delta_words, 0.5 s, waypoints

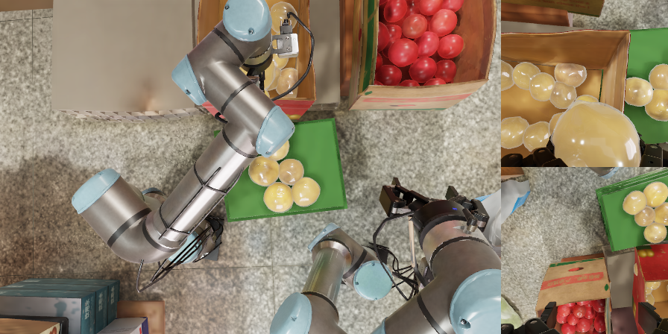R 235 691 12, 8 89 45, -99 1 16, 87. L -62 899 286, -2 100 1, 7 1 -100, 74. Camera 1205, -9 99 7, 100 9 0

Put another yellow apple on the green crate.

R open 1 L left 14 up 25 near 46 tipnear 1 ccw 1 tipright 1 close 40
